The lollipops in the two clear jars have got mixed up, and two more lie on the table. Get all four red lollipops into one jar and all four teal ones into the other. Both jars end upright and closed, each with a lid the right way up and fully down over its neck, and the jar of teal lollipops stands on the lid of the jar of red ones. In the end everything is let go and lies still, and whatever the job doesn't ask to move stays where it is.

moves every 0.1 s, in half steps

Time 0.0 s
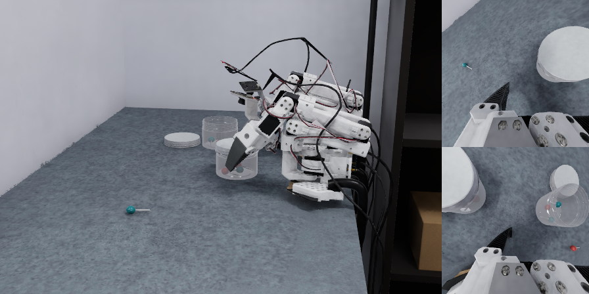C516 R519583568453588509474476594113 L508581512441579516556526579114

R493488507507492495495
R486478515514482489495
R487476518515478481489
R485476521515478479489
R485474519512474478489
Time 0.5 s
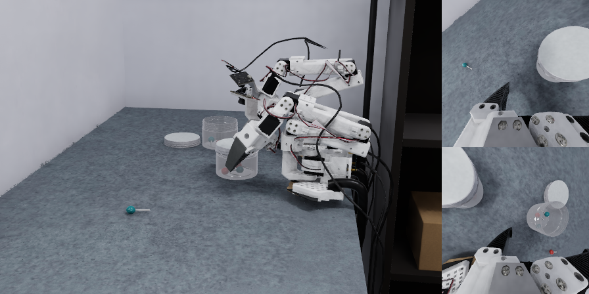C516 R514576571459590512455468583100 L508581512441579516556526579114

R487474518512472476489
R485476521510472478489 L496494511498510500500
R485478521508472478489 L493488519494520499500
R485482519508470478489 L492482526491528497500
R485488519506470479489 L491482530491528497500
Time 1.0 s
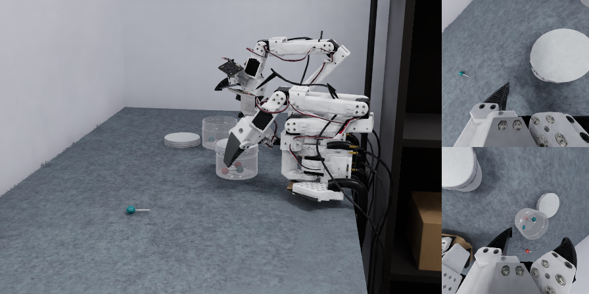C516 R509570575470595512429469563082 L507580516447582520567526569114

R487494520504470479489 L490482534491530497495
R487500520505468481489 L490480536491532497495
R485504519503468481489 L488478539491532497492
R487506518501468480489 L487476541491532497495
R487508518501468482489 L489480542491532495494
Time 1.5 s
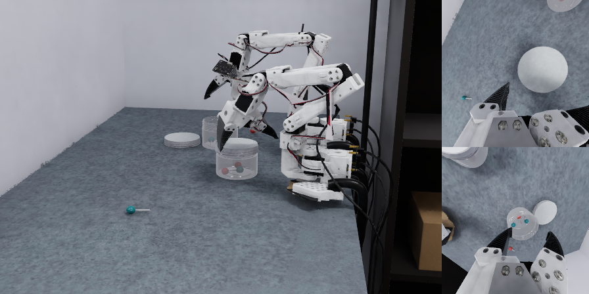C516 R504569579480597510411477539065 L505576524457587526583527548106

R489510516499470484489 L492484538489528496500
R496510513498482488489 L494488525493520497500
R496508511498484488489 L496494521493516497500
R494508511498478488489 L496498521493516497500
R496508511498482490489 L497498519496514499500
